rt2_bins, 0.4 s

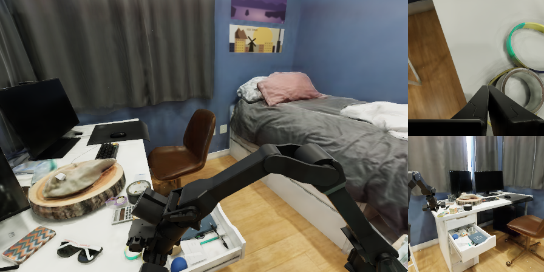R 474 -272 50, 46 -28 -84, -42 -90 8, 0. Camera 474 79 537, -40 -83 -39, -90 44 -2

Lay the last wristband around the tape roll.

0 139 114 125 130 128 126 255
